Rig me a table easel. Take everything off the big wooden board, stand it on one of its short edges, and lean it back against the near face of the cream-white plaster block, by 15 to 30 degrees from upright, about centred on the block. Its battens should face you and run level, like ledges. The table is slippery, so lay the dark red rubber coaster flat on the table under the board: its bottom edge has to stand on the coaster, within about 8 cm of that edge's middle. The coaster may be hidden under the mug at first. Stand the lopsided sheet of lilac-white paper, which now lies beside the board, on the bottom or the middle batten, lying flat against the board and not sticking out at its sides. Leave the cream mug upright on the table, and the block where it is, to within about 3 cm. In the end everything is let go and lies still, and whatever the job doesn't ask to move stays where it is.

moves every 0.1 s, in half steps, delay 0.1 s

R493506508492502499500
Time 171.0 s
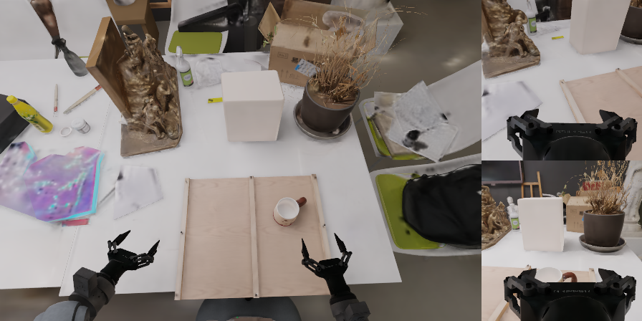C563 R555701289486527595599502514102e574652133 L419703289525559577596498470102e413654141

R489514515484504499500
R478510527478506501500e528540528
R474514530474508500500e531558540
R464510534472504500500
R465512538470506500500
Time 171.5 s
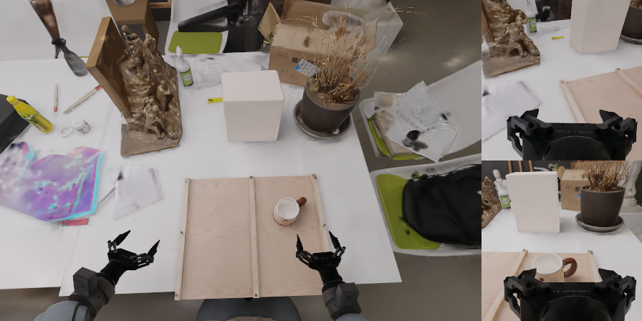C563 R553708293492547588600503508102e579661140 L419703289525559577596498470102e413654141

R467510542472508500500
R465510542472508502500e687584695
R463514542470506500500e733558754
R470532534460504491500e708538799
R474542532453504489500e627536793
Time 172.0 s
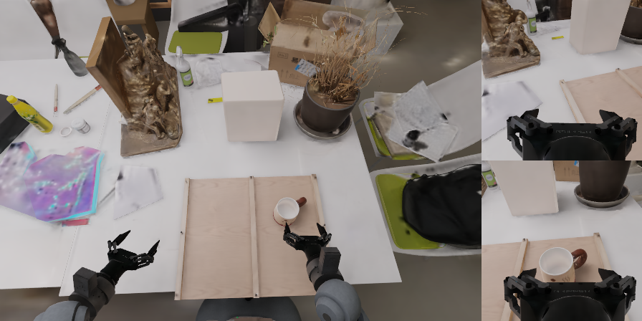C563 R546711301496564576600508499102e592680164 L419703289525559577596498470102e413654141

R484542531453504485500e561530759
R492528530465502486500e527516692
R492514532477502490500e533484661
R490508529484504495500
R496508524486502495500e598352705
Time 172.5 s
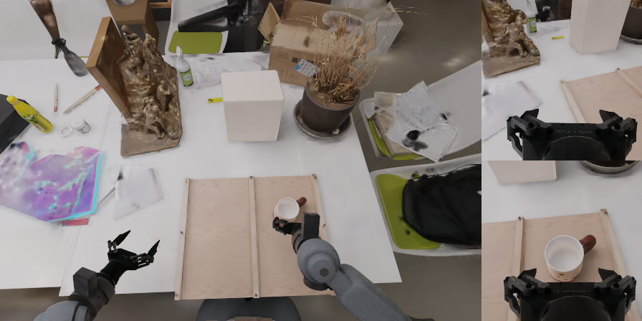C563 R538719306500585553600505493102e610682216 L419703289525559577596498470102e413654141

R514506523489502489500e556380648
R515502521497502492500
R499506512494502498500
R495510508490502499500
R495506514492502497500
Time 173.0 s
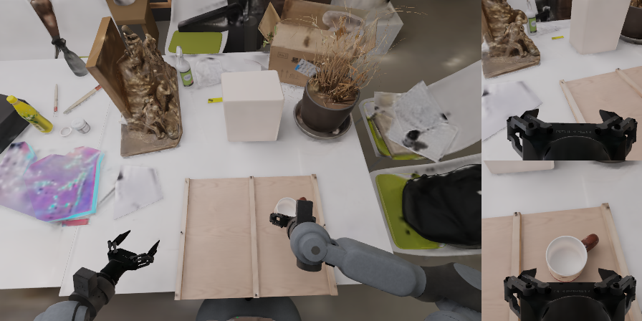C563 R538721309504589545600501491102e621662245 L419703289525559577596498470102e413654141

R495506512492502497500e495468546
R497504510
R500500506
hold
hold
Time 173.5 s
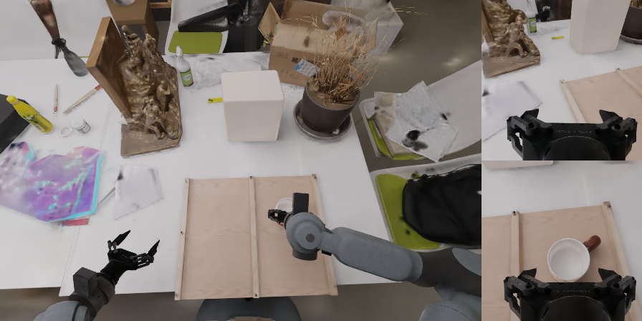C563 R537721311505591541599499489102e620657252 L419703289525559577596498470102e413654141

hold
R502520506
R505536512
R511552517
R511558519e502492506
R509556519e499492512
R510548523
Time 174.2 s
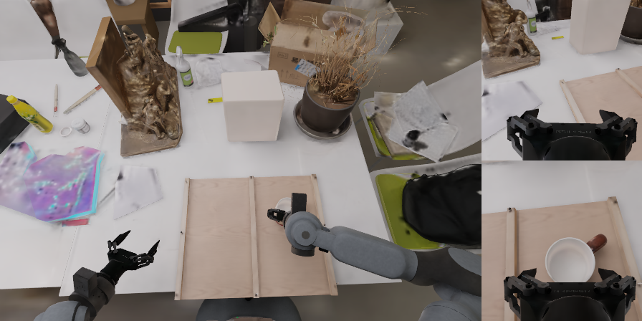C563 R537730314504591540599500490102e620658251 L419703289525559577596498470102e413654141

R505536518
R503530510
R502516504500500500460
R502508500500500500460e502494504
R502502500500500500460e502492504
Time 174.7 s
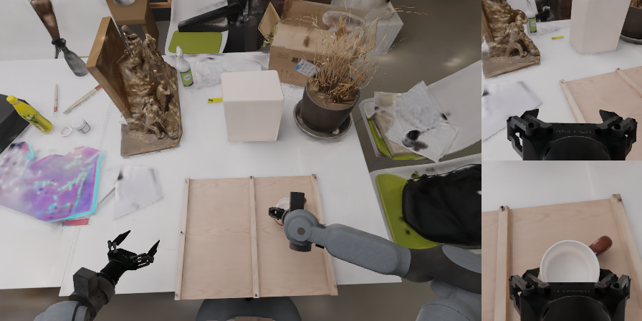C563 R539738318505591541599499489089e619658253 L419703289525559577596498470102e413654141

R500502500500500500460
R500502500500500502460
R500502500500500502460
R502482500
R504462500
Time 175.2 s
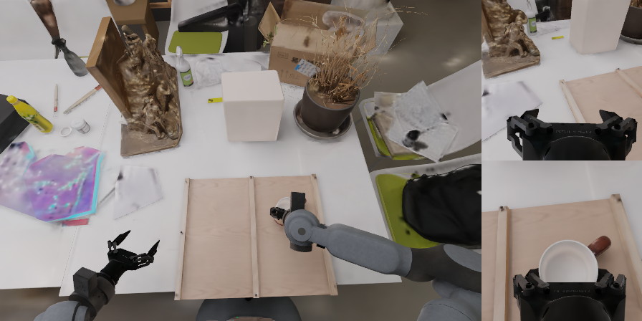C563 R539738318504591540599500489085e619657253 L419703289525559577596498470102e413654141

R512440503
R516428507
R524436506e524456502
R524446504e524454500
R518470503
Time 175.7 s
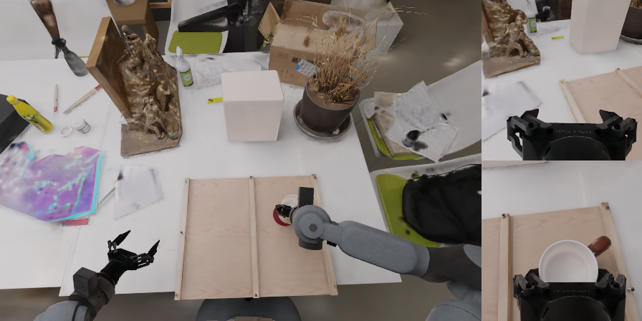C563 R543726317504592540599500489085e623651252 L419703289525559577596498470102e413654141

R504488502
R498496502
R500494502
R500494502
R500494504
R500496502
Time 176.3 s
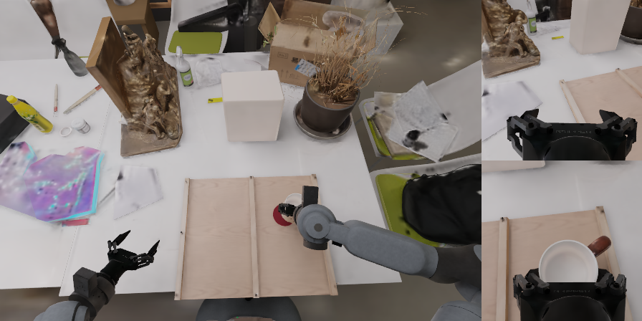C563 R544724317504591540599500489085e626648251 L419703289525559577596498470102e413654141

hold
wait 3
R524502498
R549504493
R571506491
R573506489
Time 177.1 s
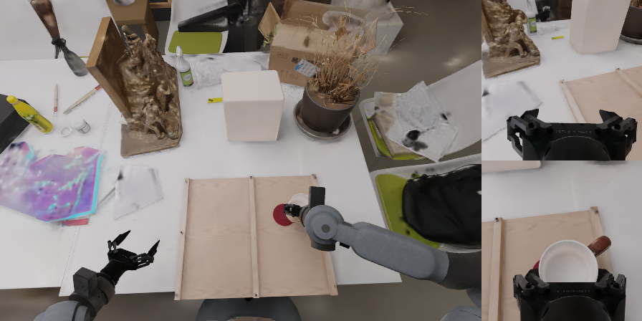C563 R550724316504591541599501490085e629644247 L419703289525559577596498470102e413654141

R567504488
R569504489
R571504489
R577506489
R577506487
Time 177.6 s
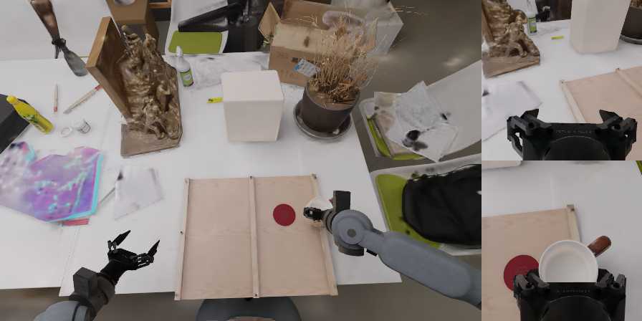C563 R567725314503591541599501490085e638635233 L419703289525559577596498470102e413654141

R579508487
R581508487
R581510485
R581510485
R583510486
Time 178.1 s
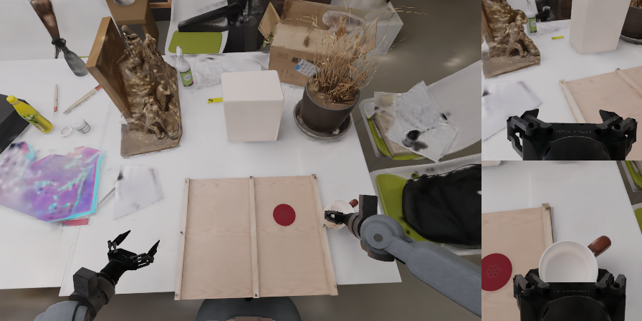C563 R585726311503591541600501490085e642625219 L419703289525559577596498470102e413654141

R581514485
R581520483
R571520485
R557528488
R541534491
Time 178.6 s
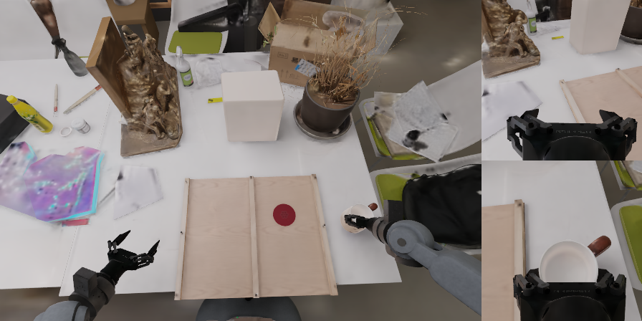C563 R602729308503591541599501490085e643618210 L419703289525559577596498470102e413654141

R535534490
R528526494
R518524495
R510524497
R504522496
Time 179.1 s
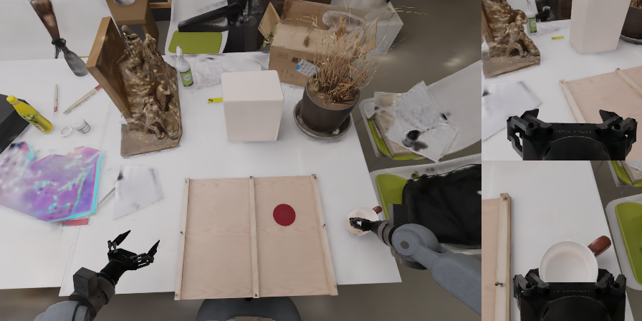C563 R607735307504591541599500490085e643618210 L419703289525559577596498470102e413654141

R506520498
R506520498
R506520496
R504518496
R504512496498500498518
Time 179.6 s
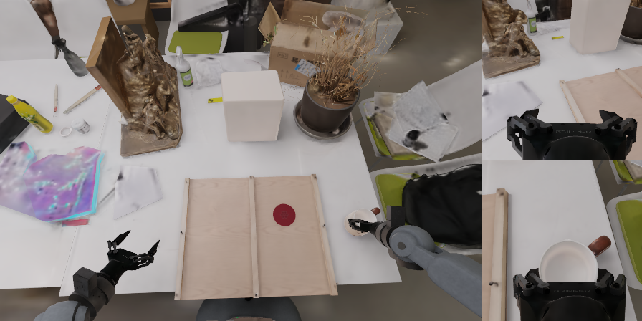C563 R608739307504591541599501490085e643620211 L419703289525559577596498470102e413654141

R502506498498500498518
R502504498498500500516
R502504498500500500506
R504504498
R504504496
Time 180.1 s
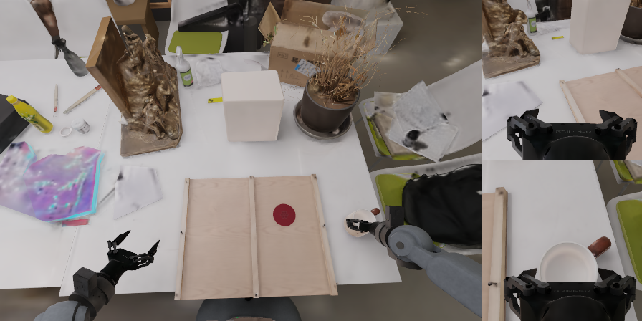C563 R608739308504591541599500490102e643620212 L419703289525559577596498470102e413654141

R502504496
R502504496
R500504496
hold
hold
hold
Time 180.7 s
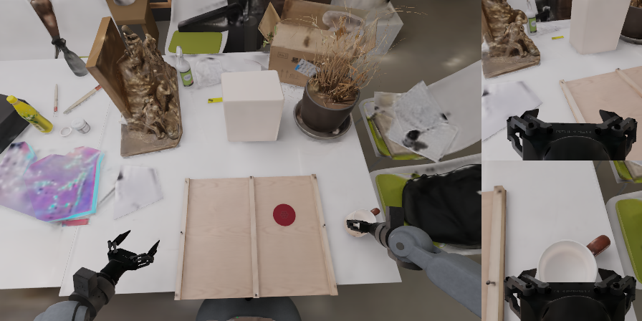C563 R608740307505591541599500490102e643619211 L419703289525559577596498470102e413654141

hold
R499476490
R497452478
R490424473
R482412471
R459424481508492503500
R441442490510488503500
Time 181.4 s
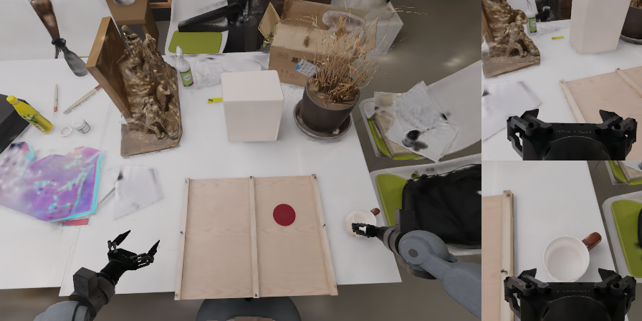C563 R606727301505591541600499490102e643613203 L419703289525559577596498470102e413654141

R426470499510486503500
R421486511512486501500
R419498509510484503500
R419508507510484505500
R423512509510486503500
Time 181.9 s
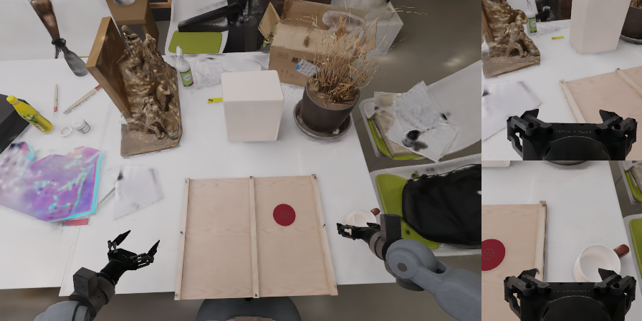C563 R589721302498587550600501502102e643613204 L419703289525559577596498470102e413654141

R421516507508486503500
R446510504506490502500
R450516505506490502500
R441522508508488503500
R427528507508486503500
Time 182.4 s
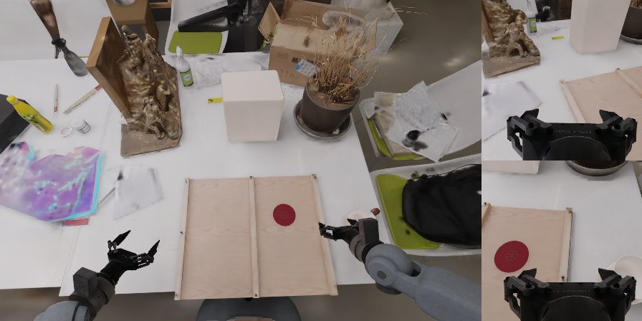C563 R574724305492582556599502513102e643620211 L419703289525559577596498470102e413654141

R456520503506492500500
R454522503504492502500e493544516
R445526510508490501500e489556519
R431532511510488503500
R456522505504492502500
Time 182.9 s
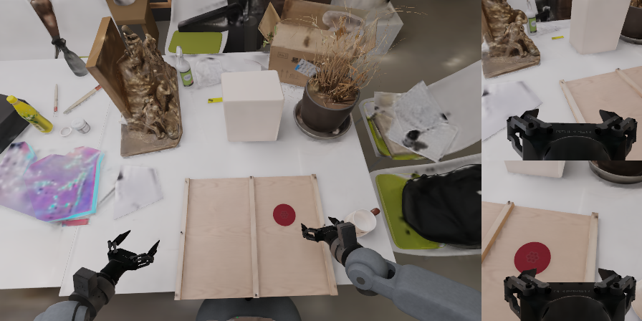C563 R560730307485578561597501522102e641632219 L419703289525559577596498470102e413654141

R460522503504492502500
R455522509506490500500
R450526505506490500500
R462520505504492500500
R476514502
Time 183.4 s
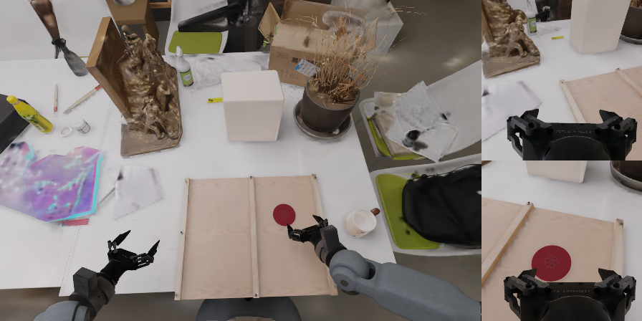C563 R548735309480574564595500530102e638641224 L419703289525559577596498470102e413654141

R482510503502496500500
R482510503504496500500
R482512501
R484510501502498502500
R486506503
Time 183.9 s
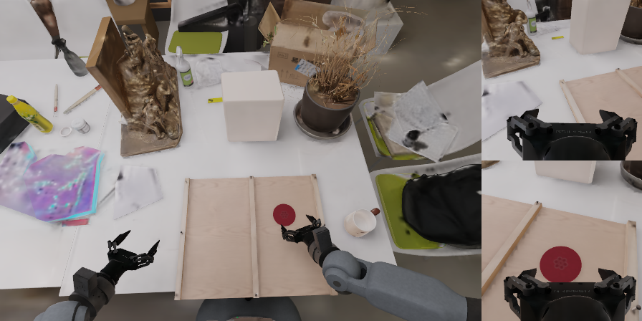C563 R544737310477573564594500533102e636645226 L419703289525559577596498470102e413654141

R488508501502496500500
R486506503
R490508501
R494504502e496512496
Re499506492
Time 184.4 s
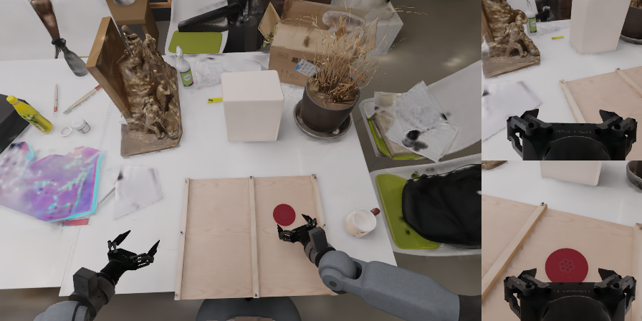C563 R540739310476572565594500535102e635648228 L419703289525559577596498470102e413654141

hold
hold
hold
R495512514
R492524528
R490536535
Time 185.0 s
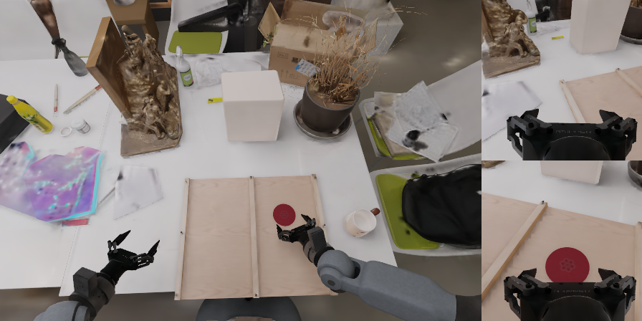C563 R540740311475572565594500535102e634650228 L419703289525559577596498470102e413654141

R491542538
R494538528502498500500
R499532518
R502526506
R500520498
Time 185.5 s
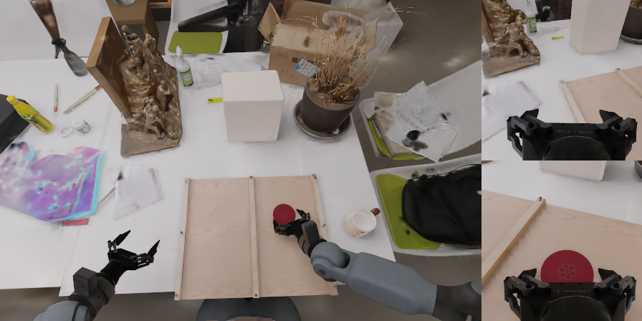C563 R538749318475571565593500536102e630656232 L419703289525559577596498470102e413654141

R500512496
R500506496
R500502498500500500480
R500502498500500500480
R500504496498500500485
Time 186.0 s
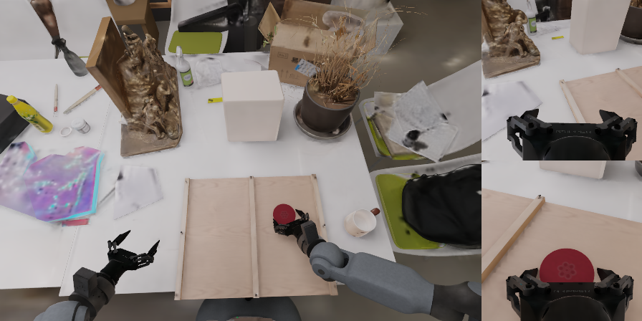C563 R538751319475571566593500536098e629657232 L419703289525559577596498470102e413654141

R501508492496500500493
R501508492498500500493
R501508492498500500493
R501478492
R501448492
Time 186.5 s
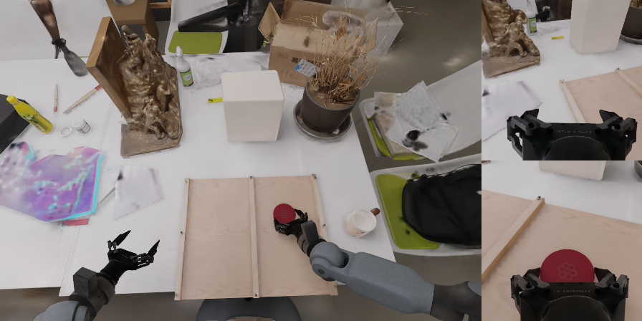C563 R538750318475571565593500536090e630656232 L419703289525559577596498470102e413654141

R498420502e517478483
R495410510e515480483
R496442506
R498474506
R500492504
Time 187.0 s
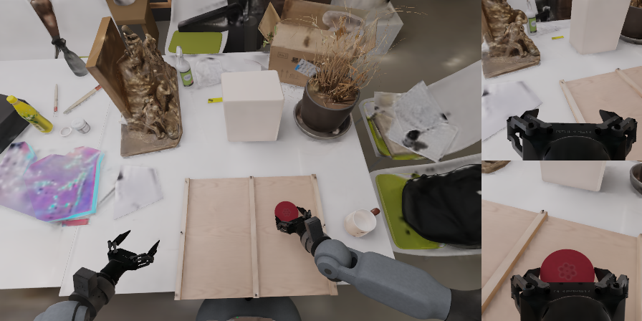C563 R538737317475572565593500536090e633652229 L419703289525559577596498470102e413654141

R502492506
R502492506
R502492506
R500494504
R500496502
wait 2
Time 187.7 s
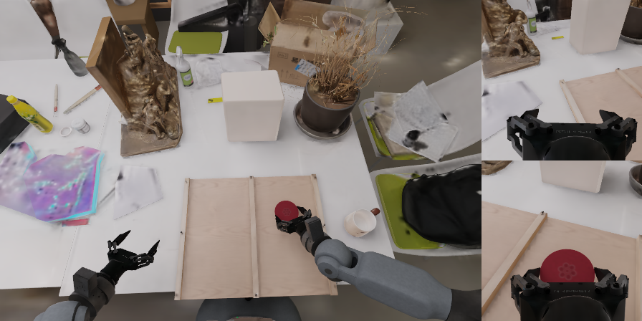C563 R538736318475572565593500536090e632652230 L419703289525559577596498470102e413654141

hold
R488500523
R477502547
R467502566
R467504568
R470502564
R472504564
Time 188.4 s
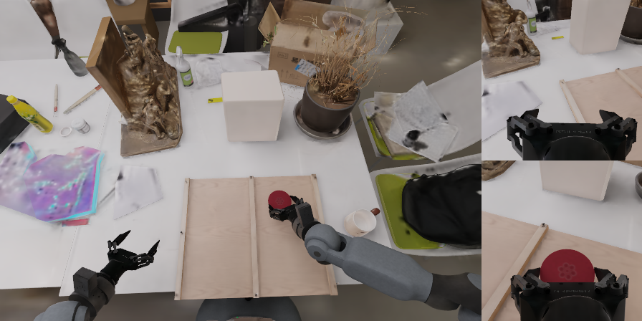C563 R532736328475572565593500536090e627658237 L419703289525559577596498470102e413654141

R469506566
R467504570
R479504545
R481504545
R474508552
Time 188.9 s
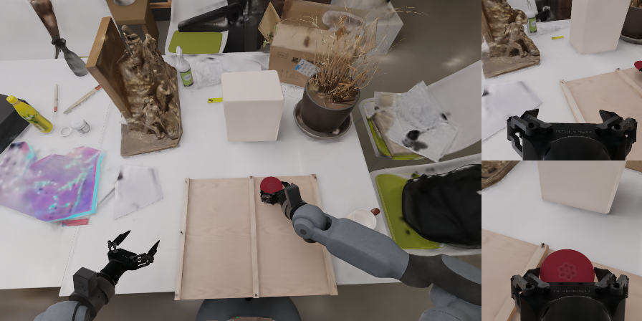C563 R524737344475571565593500536090e618663248 L419703289525559577596498470102e413654141

R465502568
R479502545
R481504545
R474508552
R465504568e452496557
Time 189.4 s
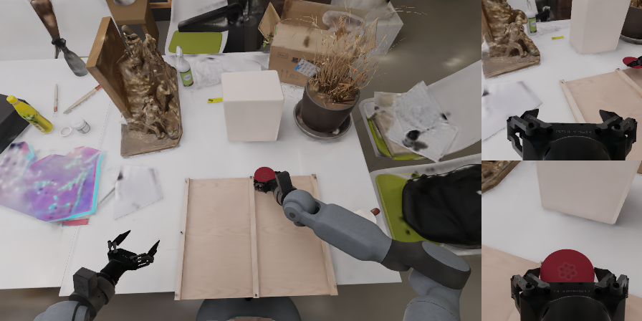C563 R518737357475571565593500536090e610666256 L419703289525559577596498470102e413654141

R479504545e471488542
R483510543
R475520550
R470518556
R481528545
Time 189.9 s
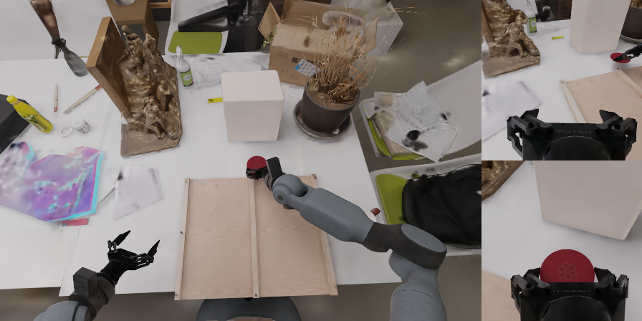C563 R511739370474571565593501536090e601665266 L419703289525559577596498470102e413654141

R488538531
R493540522e470496522
R493528516e479492521
R499526510
R498526502
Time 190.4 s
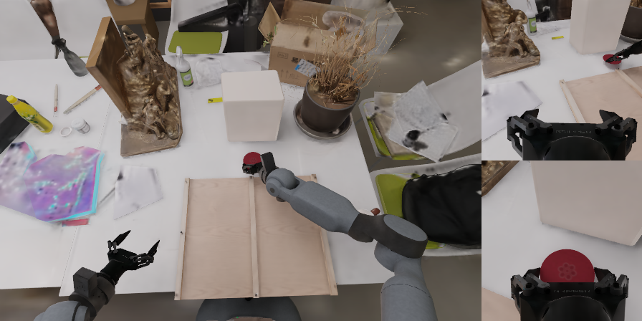C563 R507745377475571566593500536090e593665271 L419703289525559577596498470102e413654141

R500526498
R498524496
R500522498
R500522498
R500522498
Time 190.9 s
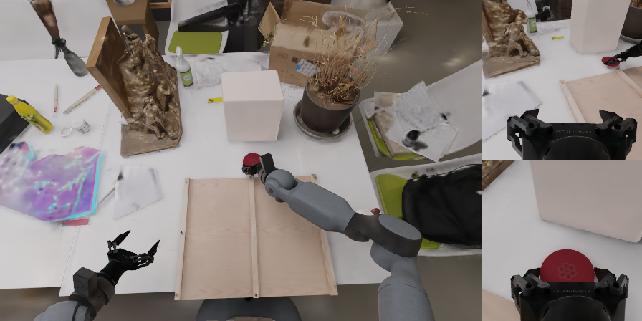C563 R507749378475571566593500536090e591666272 L419703289525559577596498470102e413654141

R498518496
R498512496498500498514
R498508496498500498513
R498506496500500500510
R500506496
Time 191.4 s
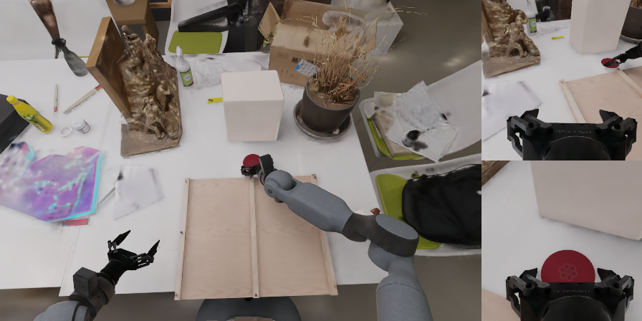C563 R507751378475571565593500536100e590666272 L419703289525559577596498470102e413654141

R500506496
R500504496
hold
hold
hold
hold
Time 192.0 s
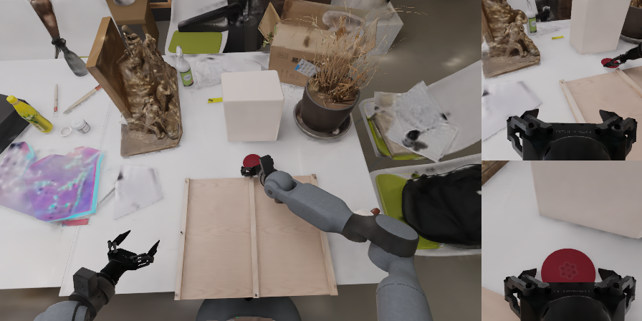C563 R507751378475571565594500535102e590667272 L419703289525559577596498470102e413654141

hold
R502472496 L522510505494498502500
R503446490 L541520511488498503500
R509424489 L561516516488500503492e454510531
R511420485 L559516516488500503492e407472540
R513432485 L555516510490502503494
R521442479502496502500 L556524506486502505493
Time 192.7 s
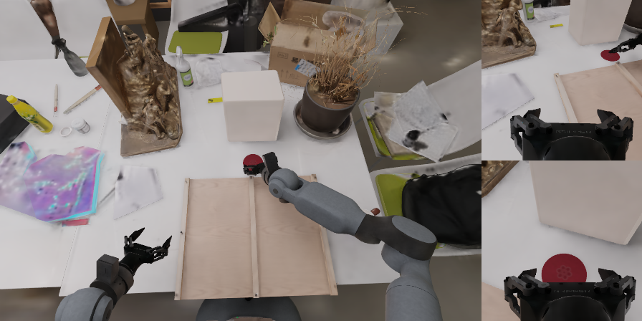C563 R510741374476572565594499535102e597663270 L428707292521566572596498474096e403655147

R536448472504496502500 L566528508484498505494e351448624
R546452469504498502500 L570530509482500507500
R546460465504496504500e564460470 L569526511484502505493
R551468461504494504500e564458466 L565524514486500505494e442524652
R561472462 L565526514486500505495e466536652
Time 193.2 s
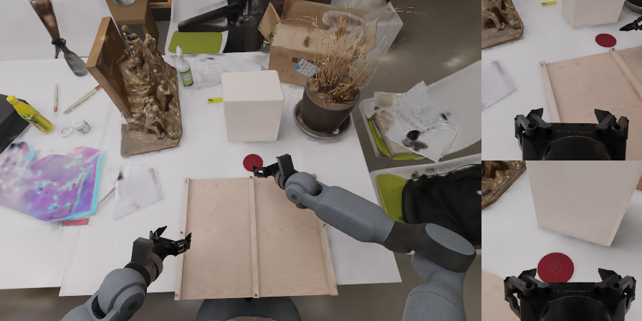C563 R519729367472570566592501538102e611657264 L443714294517576562597498476088e374648176

R538478474 L543518511490500503500
R534478474504496502500 L541518511490498503493
R542474467504494502500 L554526508488496503494e521558600
R563476460504496500500 L565524512488498503495e533564606
R540482471 L543518509492498501500
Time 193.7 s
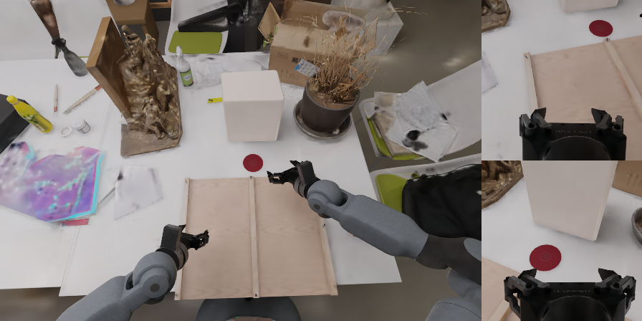C563 R533723358469567567591500542102e624649253 L458720297512584552598499479078e373661207

R538484470502498502500 L543516509494496502493
R544476465504496504500 L552524504492494503494e556562560
R561476460 L570526503490494501495e563560572
R542484471502498500500 L544518505494496502500
R536482472502496500500 L546518501494496500493
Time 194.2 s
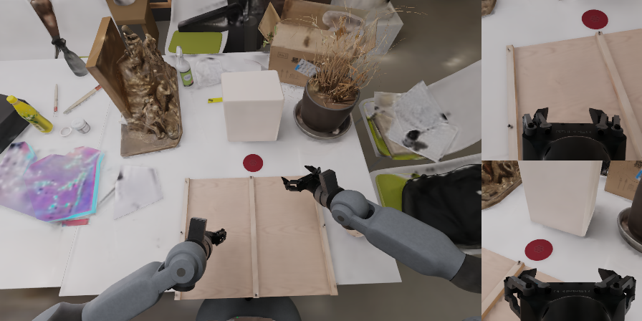C563 R545717350467565568590501544102e634640240 L471725298509588547599499483071e385674224

R546478465504496502500 L552522500494492502493e509466629
R561476462504496502500 L568524497494490502495e499414698
R542486471 L530516506498494506500e498420652
R542482473502498500500 L532520500498496506493
R546476465504496502500 L550522495498492502494
